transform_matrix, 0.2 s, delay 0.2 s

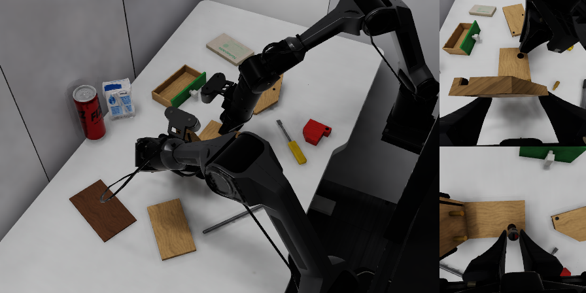R 363 -39 68, 30 -3 -95, -8 -100 1, 20. L 398 78 66, -4 -67 -74, -100 5 0, 88. Camera -14 731 1023, 30 -57 -77, -89 -46 0
right matrix: 0.952 -0.081 0.296 0.363 -0.075 -0.997 -0.032 -0.039 0.298 0.008 -0.955 0.068; gripper: 0.020
left matrix: -0.036 -0.999 -0.037 0.398 -0.742 0.052 -0.668 0.078 0.669 0.003 -0.743 0.066; gripper: 0.088

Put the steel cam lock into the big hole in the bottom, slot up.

right matrix: 0.947 -0.061 0.315 0.369 -0.053 -0.998 -0.032 -0.037 0.316 0.014 -0.949 0.052; gripper: 0.013
left matrix: -0.038 -0.999 -0.037 0.398 -0.742 0.053 -0.668 0.078 0.669 0.002 -0.743 0.066; gripper: 0.081
